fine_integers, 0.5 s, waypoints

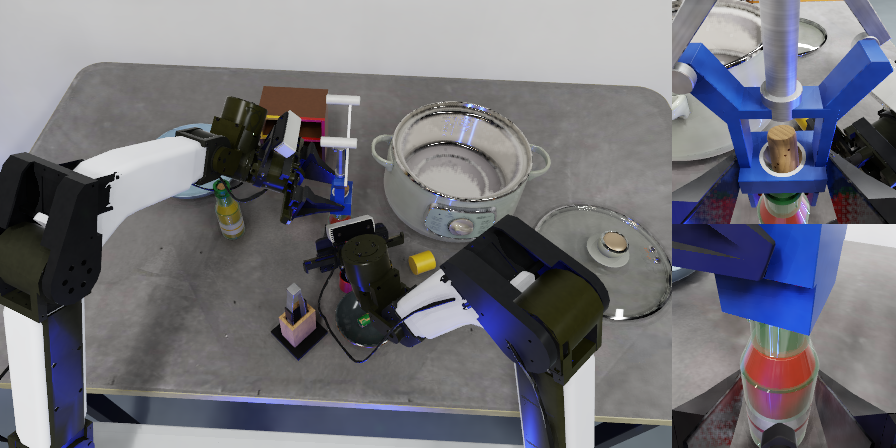R 402 -24 50, 88 33 -34, 35 -94 1, 42. L 403 -18 138, -3 -92 -40, -100 3 -1, 46. Camera -78 -30 726, 58 2 -81, 5 -100 1
40197,-2350,5025,-23837,-4394,-16685,4196,40326,-1792,13785,14745,-15303,9737,4595

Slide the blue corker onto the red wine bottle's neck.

40260,-2478,5013,-23875,-4235,-16683,6602,40326,-1797,13782,14748,-15312,9743,0
